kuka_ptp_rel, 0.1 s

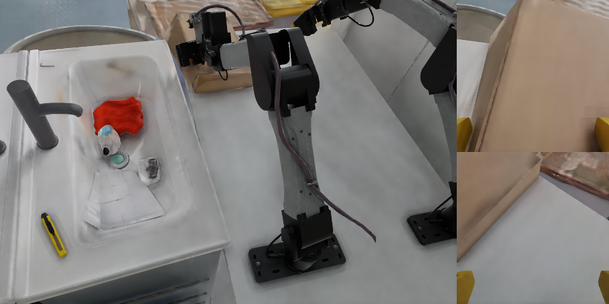R joints 11 143 140 -43 -23 -21, 610 -7 168, 55 52 -65, 67 -74 -1, 94. L joints 9 133 94 8 2 -5, 628 292 79, 85 11 -51, 18 -98 9, 94. Camera -169 448 670, 56 -21 -80, -23 -97 9

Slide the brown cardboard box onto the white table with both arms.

R: PTP_REL {A1 -0.01, A2 0.05, A3 0.17, A4 -0.02, A5 -0.03, A6 0.03}
